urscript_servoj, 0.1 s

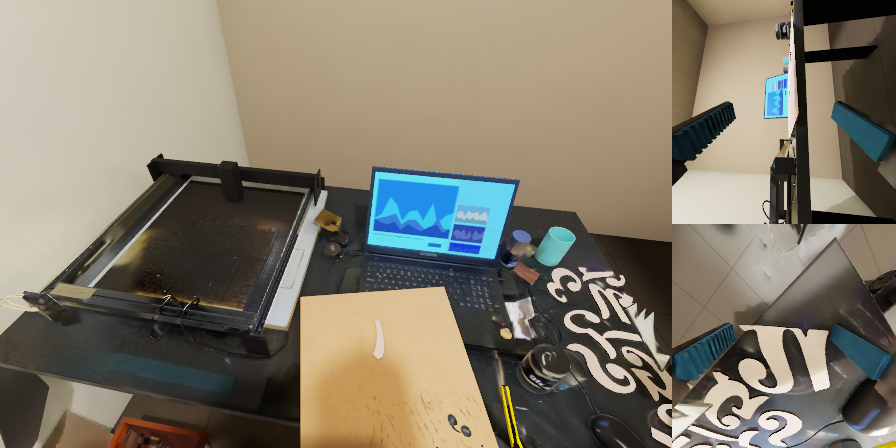R joints 113 -66 107 94 17 -122 -54, 315 -676 14, 0 0 -100, -61 79 0, 92. L joints -34 -110 104 -78 57 -65 88, 218 89 12, 72 -68 10, 12 -2 -99, 92. Torso joints 529. Base. Camera 152 4 687, 75 1 -66, 1 -100 1
servoj([1.9724, -1.1533, 1.8618, 1.6352, 0.3014, -2.1319, -0.9342]) # right
rq_move(0) # right
servoj([-0.5933, -1.9154, 1.8134, -1.3642, 1.0033, -1.1272, 1.5354]) # left
rq_move(1) # left
set_torso([0.529])
set_base([0.000, 0.000, 0.0000])

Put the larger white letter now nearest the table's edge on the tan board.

servoj([1.9589, -1.1387, 1.8500, 1.6352, 0.3248, -2.1198, -0.9202]) # right
set_base([0.000, 0.000, 0.0001])
